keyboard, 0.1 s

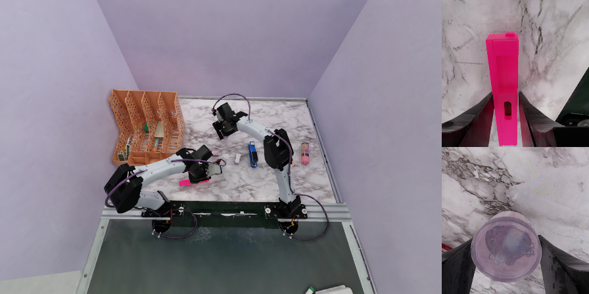R 37 881 596, -26 87 41, 84 0 54, 60. L -104 894 323, 24 97 3, 20 -2 -98, 25. Camera 939, 2 86 50, 100 -2 0

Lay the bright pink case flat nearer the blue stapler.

R> d12 w2 e1 x11 L> d5 w2 q2 x11
